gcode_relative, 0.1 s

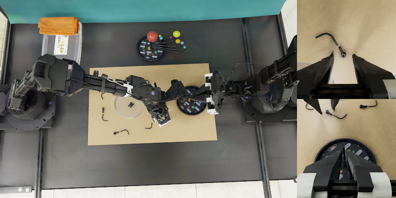R 6 -178 53, 2 86 -51, 100 -3 -1, 1. L -39 -27 18, -1 0 -100, -89 -46 1, 29. Camera -303 -6 1066, 29 0 -96, -3 -100 -1

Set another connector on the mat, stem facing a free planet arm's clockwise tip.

T1 G91 G1 X0.0 Y0.0 Z0.0 A0.0 B0.0 C0.0 S0.0
T2 G91 G1 X1.6 Y5.8 Z11.6 A0.0 B0.0 C-5.3 S30.5
